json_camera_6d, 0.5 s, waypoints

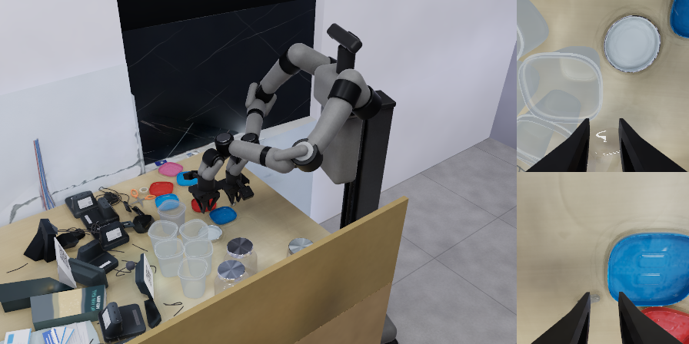R -89 107 2044, 1 82 58, -84 32 -44, 23. L -178 125 1837, -6 84 53, 77 -30 56, 23. Camera 1302, 0 -83 -56
{"right": {"position": [-0.089, 0.107, 2.044], "rotation": [0.545, 0.478, -0.689, -0.838, 0.323, -0.439], "gripper": 0.023}, "left": {"position": [-0.178, 0.125, 1.837], "rotation": [-0.638, -0.440, 0.632, 0.768, -0.305, 0.564], "gripper": 0.023}}

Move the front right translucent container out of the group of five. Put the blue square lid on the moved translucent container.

{"right": {"position": [-0.093, 0.145, 2.068], "rotation": [0.566, 0.466, -0.680, -0.824, 0.323, -0.465], "gripper": 0.024}, "left": {"position": [-0.183, 0.165, 1.860], "rotation": [-0.635, -0.441, 0.634, 0.770, -0.302, 0.562], "gripper": 0.023}}
